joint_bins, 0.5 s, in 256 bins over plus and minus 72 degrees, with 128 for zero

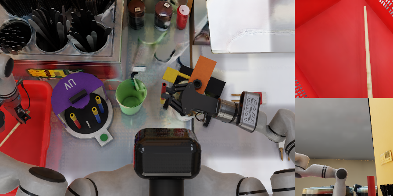R joints 8 98 -122 -71 -20 -71 49, 276 -12 281, 22 94 25, 97 -23 -1, 11. L joints -28 -71 114 73 -67 -89 -161, 270 426 62, -13 10 -99, 60 80 0, 4. Camera -62 38 1220, 33 0 -95, -1 -100 0

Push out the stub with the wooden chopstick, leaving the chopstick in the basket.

128 128 128 128 128 128 128 0 128 124 130 123 131 132 130 0
